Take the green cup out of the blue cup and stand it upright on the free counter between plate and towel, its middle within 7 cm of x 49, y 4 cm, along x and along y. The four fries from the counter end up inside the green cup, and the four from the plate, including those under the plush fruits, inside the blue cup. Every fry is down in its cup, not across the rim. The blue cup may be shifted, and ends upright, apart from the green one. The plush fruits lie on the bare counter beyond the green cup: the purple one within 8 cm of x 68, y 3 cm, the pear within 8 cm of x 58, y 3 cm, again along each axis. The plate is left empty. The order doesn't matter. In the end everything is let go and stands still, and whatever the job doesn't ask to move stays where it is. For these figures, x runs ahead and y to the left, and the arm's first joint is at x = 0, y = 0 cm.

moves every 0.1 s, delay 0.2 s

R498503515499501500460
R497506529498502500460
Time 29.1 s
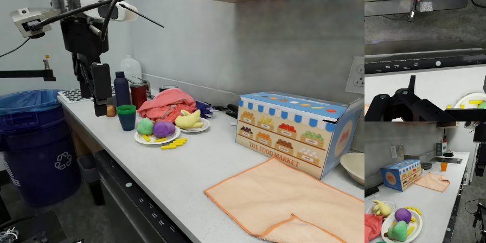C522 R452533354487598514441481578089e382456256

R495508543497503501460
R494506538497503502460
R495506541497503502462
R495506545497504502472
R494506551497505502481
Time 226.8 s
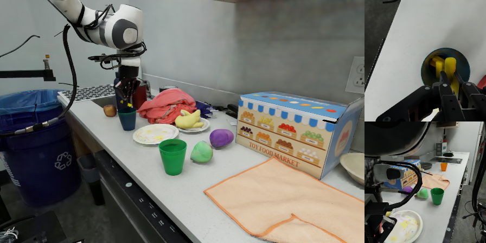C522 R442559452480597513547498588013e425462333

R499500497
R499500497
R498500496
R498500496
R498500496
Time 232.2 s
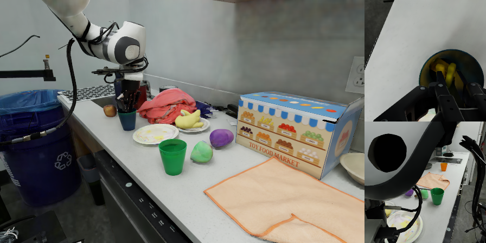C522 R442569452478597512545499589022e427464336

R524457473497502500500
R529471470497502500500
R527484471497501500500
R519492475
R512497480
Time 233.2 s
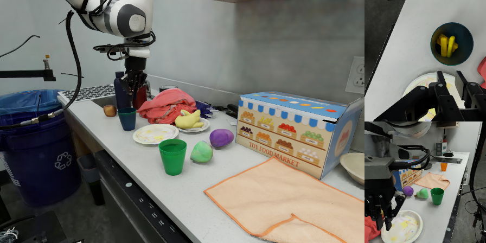C522 R452551442479597512546499589022e426457325

R507495488
R504496490
R503497492
R502498493
R502498494
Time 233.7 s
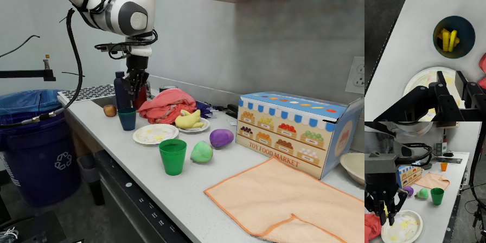C522 R453550440479597512546499589022e426456324

R502498494
R501498495
R501498496
R501498496
R501498497
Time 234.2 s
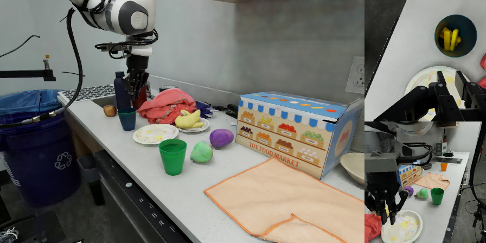C522 R454550439479597512546500589022e426456323

R501499497
R501499497
R501499497
R501499497
R501499497
R501498497
R500498499
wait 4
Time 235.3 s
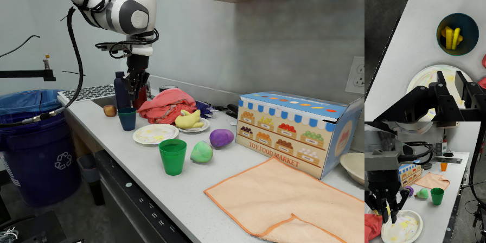C522 R454550439478597511546500589022e426456323

hold
hold
hold
hold
hold
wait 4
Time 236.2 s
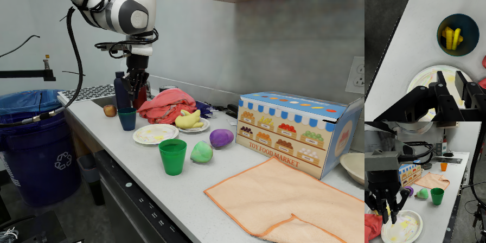C522 R454550439478597511546500589022e426456323

hold
hold
hold
hold
hold
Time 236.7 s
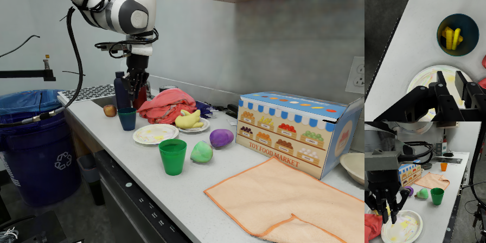C522 R454550439478597511546500589022e426456323

done
